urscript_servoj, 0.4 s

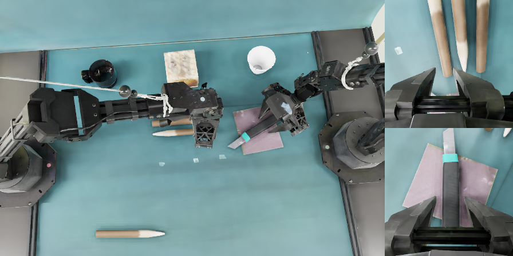R joints -47 -1 64 69 37 -135, 89 -232 20, -25 52 -82, 89 46 2, 45. L joints 9 42 -24 0 74 -163, 83 -50 47, 0 3 -100, 99 -14 0, 28. Camera -184 -9 965, 28 -1 -96, -7 -100 -1
servoj([-0.8171, -0.0132, 1.1119, 1.1963, 0.6374, -2.3555]) # right
rq_move(77) # right
servoj([0.1590, 0.7268, -0.4260, 0.0045, 1.2985, -2.8411]) # left
rq_move(142) # left

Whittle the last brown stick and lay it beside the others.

servoj([-0.8189, -0.0354, 1.1111, 1.1750, 0.6478, -2.3281]) # right
rq_move(72) # right
servoj([0.0956, 0.5625, -0.2084, -0.0025, 1.2352, -2.5471]) # left
rq_move(139) # left
